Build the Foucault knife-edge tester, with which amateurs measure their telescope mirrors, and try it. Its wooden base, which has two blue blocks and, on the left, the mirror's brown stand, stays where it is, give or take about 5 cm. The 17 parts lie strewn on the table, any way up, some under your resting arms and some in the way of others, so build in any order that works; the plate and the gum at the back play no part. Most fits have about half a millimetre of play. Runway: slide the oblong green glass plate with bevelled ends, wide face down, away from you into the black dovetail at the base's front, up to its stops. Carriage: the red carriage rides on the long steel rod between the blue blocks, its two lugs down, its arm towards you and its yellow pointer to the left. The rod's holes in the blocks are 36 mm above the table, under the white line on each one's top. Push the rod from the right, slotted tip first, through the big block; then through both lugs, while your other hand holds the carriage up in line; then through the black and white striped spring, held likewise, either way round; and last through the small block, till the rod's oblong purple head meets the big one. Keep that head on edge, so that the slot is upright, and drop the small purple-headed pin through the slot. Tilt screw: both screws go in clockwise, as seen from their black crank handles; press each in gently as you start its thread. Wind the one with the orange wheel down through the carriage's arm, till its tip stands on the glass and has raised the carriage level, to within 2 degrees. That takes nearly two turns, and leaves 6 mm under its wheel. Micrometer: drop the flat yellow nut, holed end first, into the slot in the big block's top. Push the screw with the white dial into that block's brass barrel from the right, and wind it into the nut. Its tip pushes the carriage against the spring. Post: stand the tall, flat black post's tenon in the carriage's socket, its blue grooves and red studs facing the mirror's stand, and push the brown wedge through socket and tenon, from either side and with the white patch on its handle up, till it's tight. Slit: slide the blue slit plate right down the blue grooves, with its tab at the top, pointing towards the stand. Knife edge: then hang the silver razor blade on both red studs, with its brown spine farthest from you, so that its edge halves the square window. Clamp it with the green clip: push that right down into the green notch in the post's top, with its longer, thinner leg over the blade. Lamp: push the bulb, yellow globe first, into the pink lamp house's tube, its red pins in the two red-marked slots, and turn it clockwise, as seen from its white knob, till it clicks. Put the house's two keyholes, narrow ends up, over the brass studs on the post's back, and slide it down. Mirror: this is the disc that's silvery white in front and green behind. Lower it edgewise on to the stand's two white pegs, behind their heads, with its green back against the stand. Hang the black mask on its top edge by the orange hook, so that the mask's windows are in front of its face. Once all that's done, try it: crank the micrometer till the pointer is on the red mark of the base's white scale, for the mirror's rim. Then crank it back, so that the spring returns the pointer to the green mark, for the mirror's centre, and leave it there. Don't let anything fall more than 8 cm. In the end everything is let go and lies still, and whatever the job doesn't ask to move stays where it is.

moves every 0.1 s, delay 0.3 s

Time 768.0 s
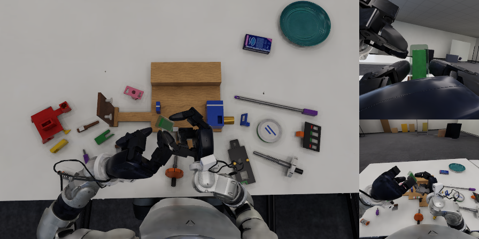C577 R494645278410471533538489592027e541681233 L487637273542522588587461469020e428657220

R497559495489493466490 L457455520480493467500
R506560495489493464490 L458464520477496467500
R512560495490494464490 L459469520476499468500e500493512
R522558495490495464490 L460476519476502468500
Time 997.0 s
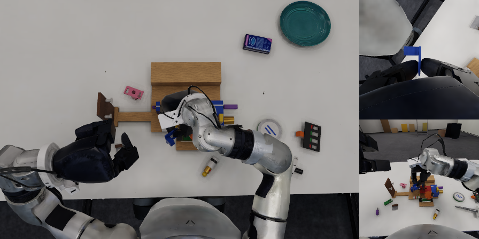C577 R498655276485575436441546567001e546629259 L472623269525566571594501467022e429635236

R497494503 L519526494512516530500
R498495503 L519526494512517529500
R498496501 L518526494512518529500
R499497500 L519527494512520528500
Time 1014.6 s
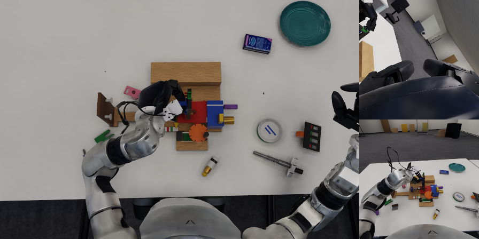C577 R577615289420504560530416545013e579660227 L503665297566576498502501600010e454649257

hold
hold
L500499500
L500498500
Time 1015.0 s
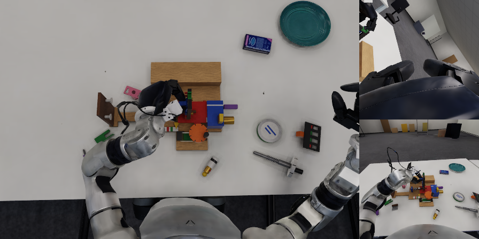C577 R577615289420504560530416545013e579660227 L503665297566575499502500600010e454649257

hold
hold
L500498501
L500498501
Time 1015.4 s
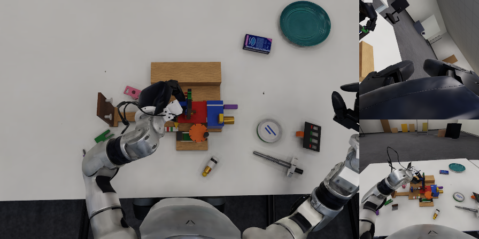C577 R577615289420504560530416545013e579660227 L503665297565576498502501600010e454649257

hold
hold
L500499502501500498494
L500500502501500496494
L500500502501500497494
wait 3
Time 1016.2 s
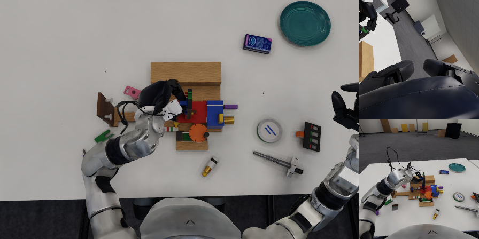C577 R577615289420504560530416545013e579660227 L503665297567574498502501600010e454649257

hold
L499501500
hold
hold
hold
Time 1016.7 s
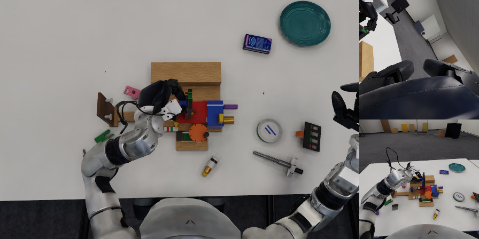C577 R577615289420504560530416545013e579660227 L503665297567574498502500600010e454650257

hold
L500502500
L500503500
L500504500
L500504499
L500504499
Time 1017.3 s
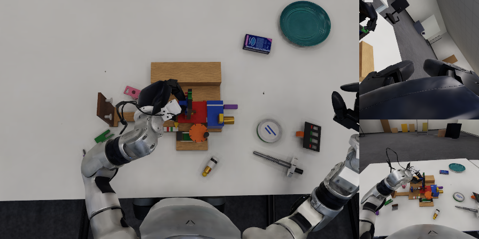C577 R577615289420504560530416545013e579660227 L503665297568574499502500600010e454650256

L501504499
L500505499
L501505499e497496500
L501506499e496495500
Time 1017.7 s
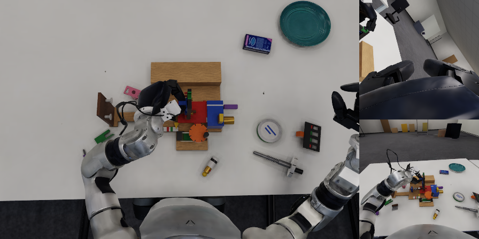C577 R577615289420504560530416545013e579660227 L503666298568573499502500600010e453651256

L501507498
L501507499
L500508499
L500509499
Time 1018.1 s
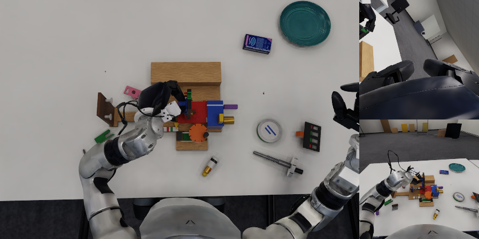C577 R577615289420504560530416545013e579660227 L503667298568574500502499600010e452650256

L500510498
L500510499
L500500500500500500494
L500500500
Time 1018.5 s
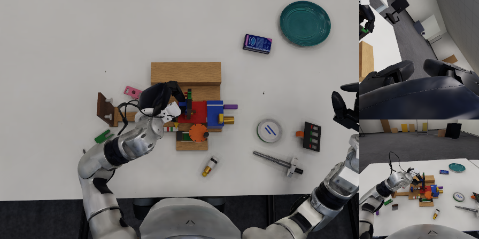C577 R577615289420504560530416545013e579660227 L503669298568573500502498600010e452650255

L499500499
hold
L500503499
L500505499
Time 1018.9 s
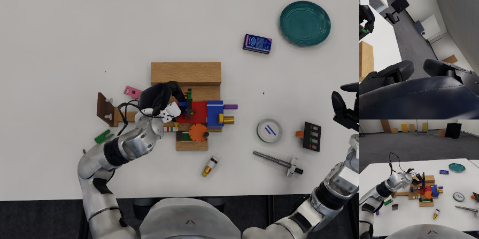C577 R577615289420504560530416545013e579660227 L503669298568573500502498600010e452651255

L500507499
L500509499
L499511498
L500500500500500500494
L500500500
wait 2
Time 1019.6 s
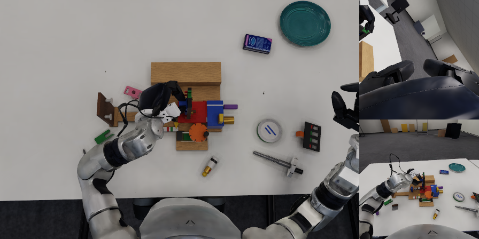C577 R577615289420504560530416545013e579660227 L503669298569572502502496600010e451651255

L500501499
L500500498
hold
hold
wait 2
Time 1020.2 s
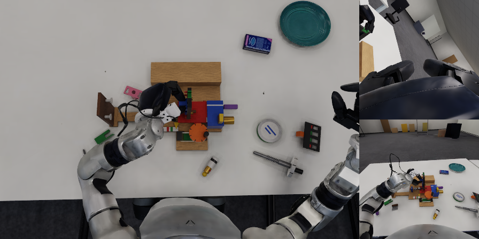C577 R577615289420504560530416545013e579660227 L503669298569573502502496600010e451651255

hold
L501502499
L501505499
L500507499
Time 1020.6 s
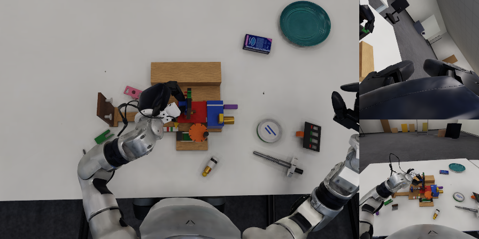C577 R577615289420504560530416545013e579660227 L503669298569573502501496600010e451652255

L500509499
L499510498
L499506500500500500494
L498507499499500501494
L497508498
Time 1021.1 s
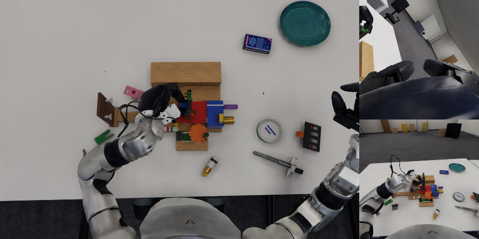C577 R577615289420504560530416545013e579660227 L503671297569573501502497600010e451652255

L497510498497499501494e496497499
L496512497496499502494e496496499
L496513496495499502494
L495515495494499502494
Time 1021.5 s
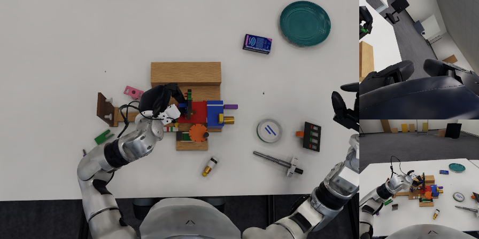C577 R577615289420504560530416545013e579660227 L503671298569572501502496600010e451652254

L500500500500500500494
L500500500
L499502500
L499502499
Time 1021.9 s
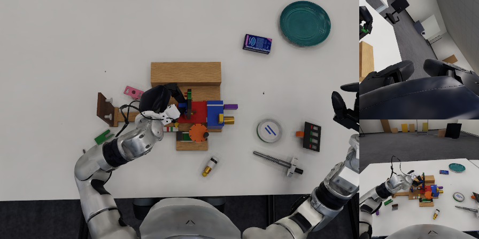C577 R577615289420504560530416545013e579660227 L503671298569572502502496600010e450651254

L499503499499500500520
L499503499499500500520
L499503499499500500513
L499502500499500500509
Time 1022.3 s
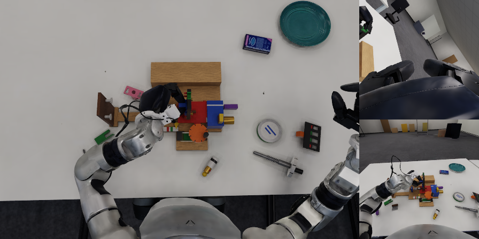C577 R577615289420504560530416545013e579660227 L503671298569572502502496600011e450651254

L499500500500500500507
L500500501500500500506
L500499501500499500505
L500499501500499500505
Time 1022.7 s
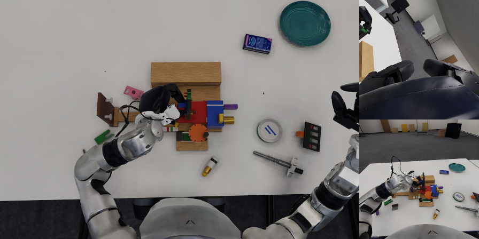C577 R577615289420504560530416545013e579660227 L502672297569573500502497600018e450651254

L500499501501499500505
hold
hold
hold
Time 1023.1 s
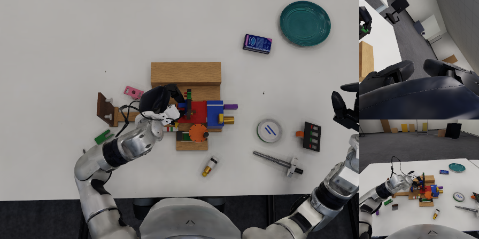C577 R577615289420504560530416545013e579660227 L502672297568573500502498600019e450651254

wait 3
L492491500
L485482499
L476490491511501501500
L473501484522502501500
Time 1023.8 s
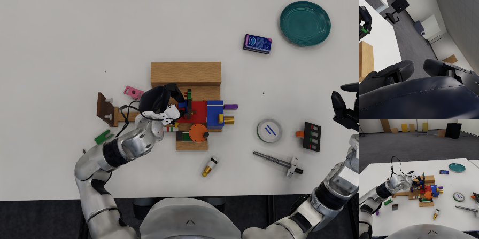C577 R577615289420504560530416545013e579660227 L502672297569573502501497600020e449651253

L473511479533501503500
L478510479538500505500
L481511478539500511533
L481510479538500515533
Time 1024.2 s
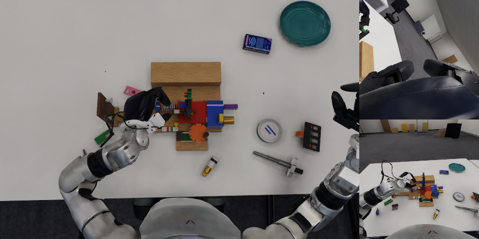C577 R577615289420504560530416545013e579660227 L491672295567573514499483599020e440652246

L481512479534503521526
L480514479529506526518
L480517481524508531512
L480519480519509533509
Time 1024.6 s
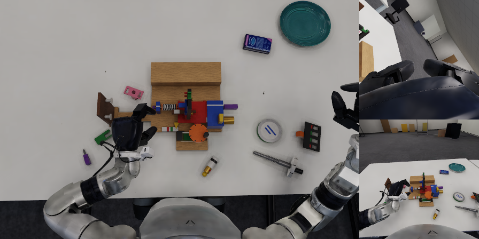C577 R577615289420504560530416545013e579660227 L481678288556568547501442582038e432656232

L481520481514511535507
L480520480511512536506
L481520481507514537505
L481519482505515537505
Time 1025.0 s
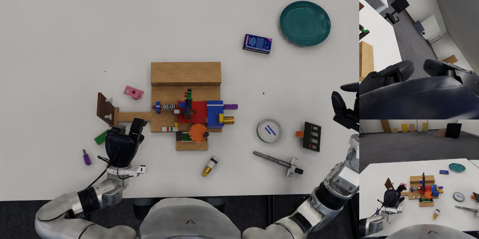C577 R577615289420504560530416545013e579660227 L475682283539567563527426562047e429654227

L481520482501516537500
L480522481499516536500
L480522481497517536500
L480522480495517536500
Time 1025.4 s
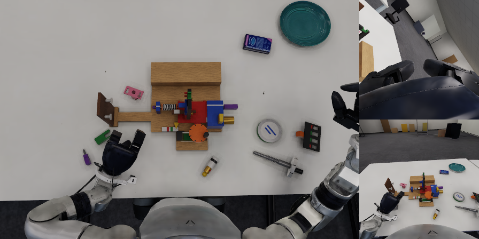C577 R577615289420504560530416545013e579660227 L468688277518571568569442542049e427648226

L480522481494516533500
L481522482493515530500
L486517487494509519500
L491511491495504510500
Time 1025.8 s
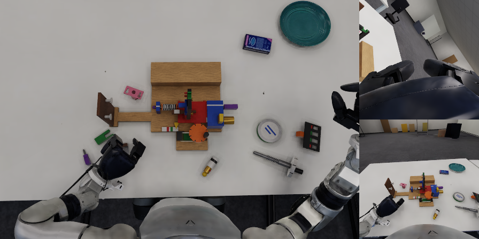C577 R577615289420504560530416545013e579660227 L461693273501574567594476524049e425642226

L494507494496500504500
L494505495497499503500
L494505495498498502500
L494505496498498502500
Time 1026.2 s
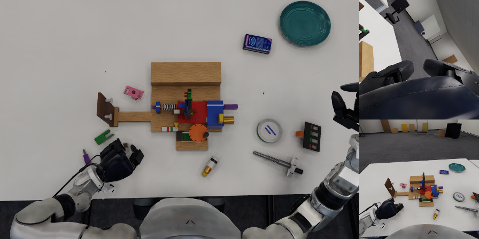C577 R577615289420504560530416545013e579660227 L458697270494576565599496513049e425639226

L495503497
L497502498
L498502498
hold
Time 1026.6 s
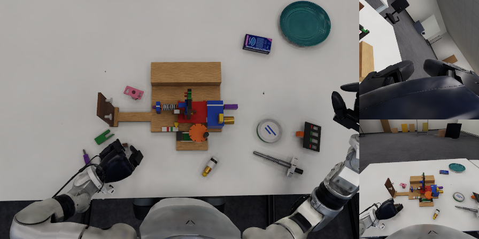C577 R577615289420504560530416545013e579660227 L457697269493576564599498513049e425639226

hold
hold
hold
L501500500e500501500
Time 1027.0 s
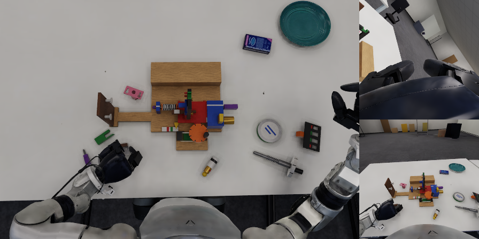C577 R577615289420504560530416545013e579660227 L457698269492577563599499514049e425639226

L504500500500501498500e500502500
L509500501500503497500e500504499
L514500502500504496500e500507499
L518500502500505496500e500509498
L519499503500506495500e500510496
L520497503501506495500e500511495
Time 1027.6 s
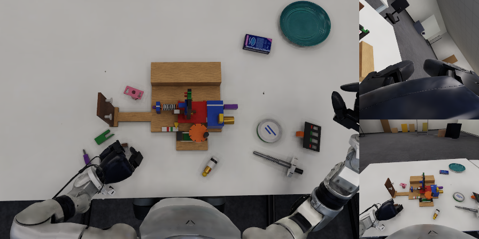C577 R577615289420504560530416545013e579660227 L458699268494578563599497513049e425640225

L519496505502506495500e500512494
L517494506503505496500e501512492
L514494506503504497500e501513490
L509493506503503498500e501512488
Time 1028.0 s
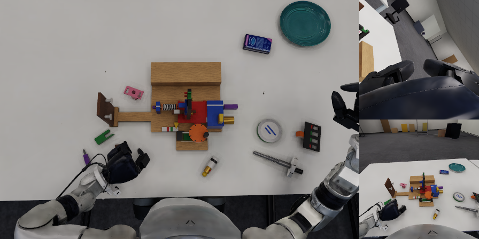C577 R577615289420504560530416545013e579660227 L464699268502579561599492508049e425644223

L505493507503502499500e501512487
L500492508504501501500e502511486
L495493507504499502500e502510485
L490494506503497503500e502508484
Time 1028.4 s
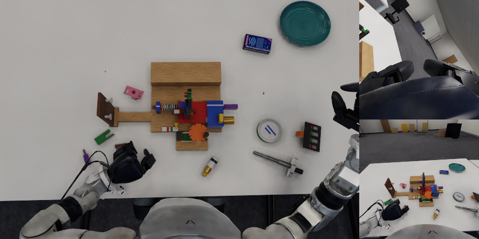C577 R577615289420504560530416545013e579660227 L468699268507579562599488504049e425648219

L486494506503496504500e502506484
L483494505502496505500e502505485
L482495504502496506500e502504486
L482496503501495506500e502503487
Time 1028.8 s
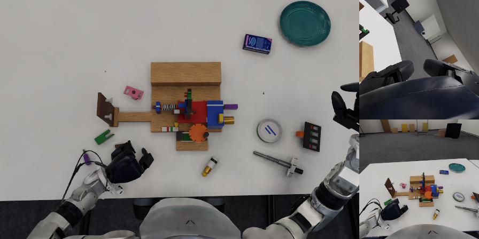C577 R577615289420504560530416545013e579660227 L466699268504578563599490507049e426652213

L484496502501495505500e502502489
L487496502501496503500e502501491
L492496502e501501495
L497496502e501501498
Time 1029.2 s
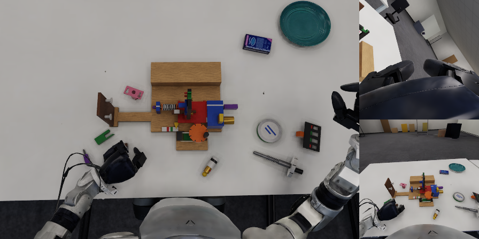C577 R577615289420504560530416545013e579660227 L459699268495578563599497512049e426653208

L499497501
L501497501
L501498501
L501498501
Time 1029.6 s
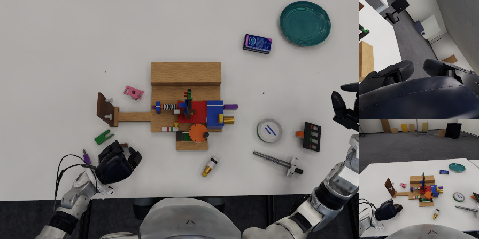C577 R577615289420504560530416545013e579660227 L456698268491577563599499515049e427653206

L501498501
L501498501
hold
hold
L500502501500500501500
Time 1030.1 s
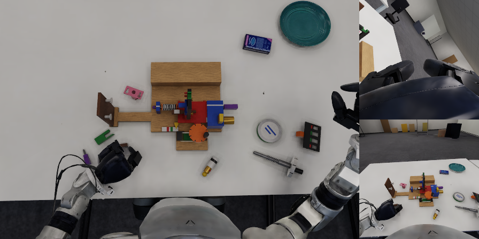C577 R577615289420504560530416545013e579660227 L456698269491577563599499515049e427653206

L500504503
L499506505
L498507504
L498505502
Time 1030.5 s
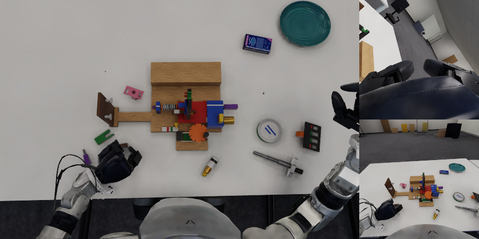C577 R577615289420504560530416545013e579660227 L457698269491577563599499515049e427654206

L499502500
hold
hold
hold
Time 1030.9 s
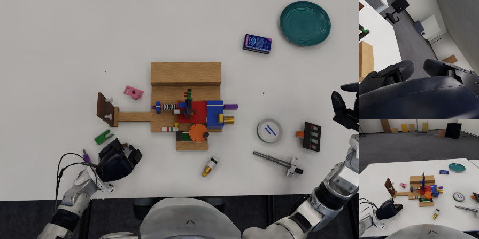C577 R577615289420504560530416545013e579660227 L456700270491577563599499515049e427655207

L500502502500501501500
L499504504
L498506505
L499507504
L499506504
L499506504
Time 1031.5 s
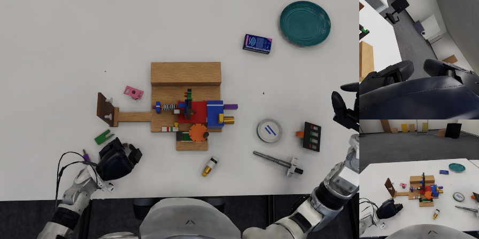C577 R577615289420504560530416545013e579660227 L456700271491577564599500515049e428656208

L499506504
L499506504e499500507
L499504502e499498506
L499502500
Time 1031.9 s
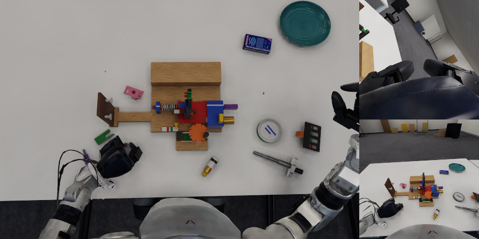C577 R577615289420504560530416545013e579660227 L456702273491577563599500515049e428657209

L499502499
L499502499
L499502500
L499501500
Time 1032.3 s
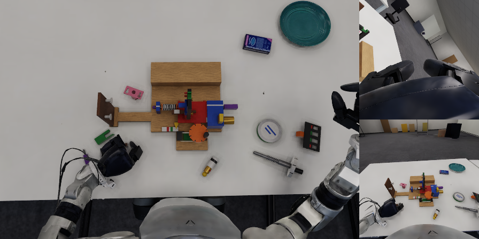C577 R577615289420504560530416545013e579660227 L456703273491576564599500513049e428658211

L500500500500500500500
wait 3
L500500500500500500472
L500500500500500500472
L500500500500500500480
L501501499499500500490
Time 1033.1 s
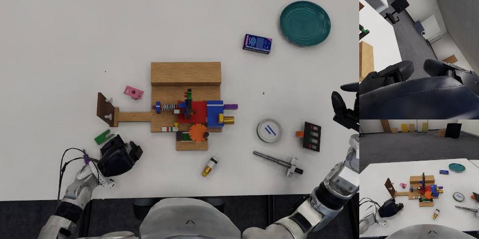C577 R577615289420504560530416545013e579660227 L456703274491576564599500514048e428658211

L501501499499500500491
L501501499499500500491
hold
hold
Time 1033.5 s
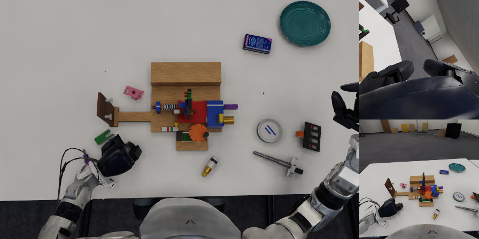C577 R577615289420504560530416545013e579660227 L456703274491576565599500514037e428657211

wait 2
L501489500
L502478500500500499490
L513468509503500487490
L523464520507500475490
L530465526508501466490
L531467528508501463490
L530470529507502463490
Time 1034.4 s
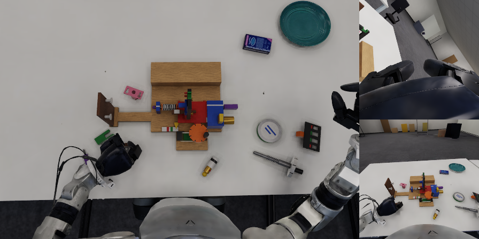C577 R577615289420504560530416545013e579660227 L458697275496577564599494513037e427655212

L530471528506503462490
L529472527505504462490
L529472526504505462490
L529472527504505462490
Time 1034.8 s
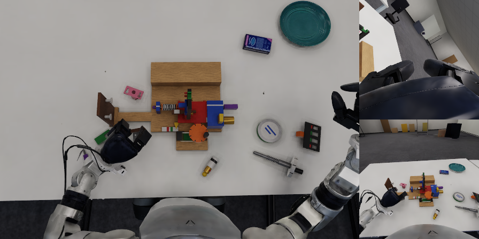C577 R577615289420504560530416545013e579660227 L471685284530565570587451508037e432663218

L530472528503505462490
L530473528501504463490
L529473528500504463490
L525476524499504468490
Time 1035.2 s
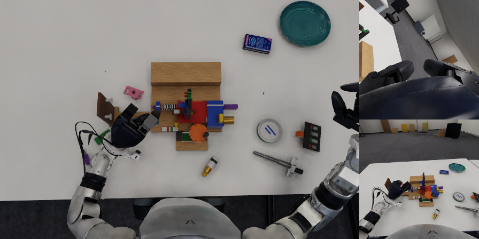C577 R577615289420504560530416545013e579660227 L484675294560540569555416501037e441670229

L522480520499503473490
L518486514499501482490
L517490510499501488490
L510493505500500494490
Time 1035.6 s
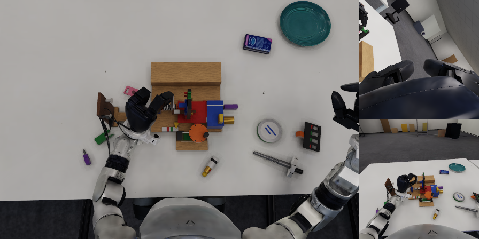C577 R577615289420504560530416545013e579660227 L495666303575512565515401500037e455672240

L506494502
L505493500
L505494500
L505494500
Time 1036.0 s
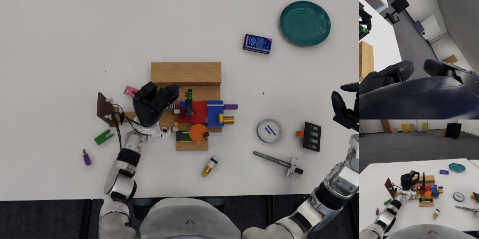C577 R577615289420504560530416545013e579660227 L499664306576504565502400503037e461671244

L505494499
L505494499
L504495499
L502498500
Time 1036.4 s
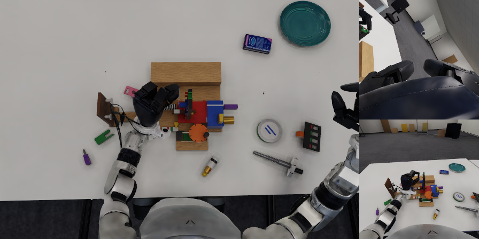C577 R577615289420504560530416545013e579660227 L499664306575503566502400503037e461671244

hold
hold
hold
L500502500501498501490
